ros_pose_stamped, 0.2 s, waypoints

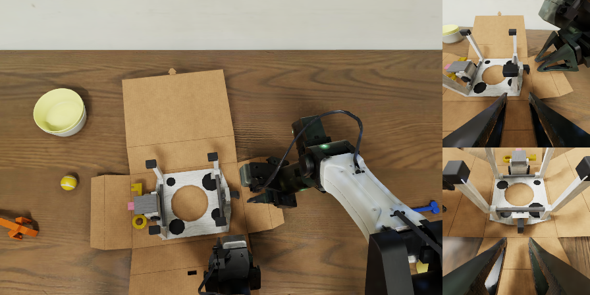R 345 -63 60, -9 70 -71, 99 11 -1, 34. L 232 -11 90, 88 10 -47, 11 -99 1, 34. Camera 151 3 818, 37 0 -93, 1 -100 0
right_pose: {position: {x: 0.3447, y: -0.0629, z: 0.0597}, orientation: {x: -0.617, y: -0.690, z: -0.249, w: 0.286}}
right_gripper: {position: 0.0343}
left_pose: {position: {x: 0.2324, y: -0.0107, z: 0.0901}, orientation: {x: -0.856, y: -0.051, z: -0.514, w: 0.025}}
left_gripper: {position: 0.0344}

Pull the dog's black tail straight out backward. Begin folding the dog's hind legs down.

right_pose: {position: {x: 0.3456, y: -0.0579, z: 0.0557}, orientation: {x: -0.616, y: -0.691, z: -0.247, w: 0.288}}
right_gripper: {position: 0.0340}
left_pose: {position: {x: 0.2388, y: -0.0075, z: 0.0863}, orientation: {x: -0.855, y: -0.050, z: -0.515, w: 0.030}}
left_gripper: {position: 0.0335}
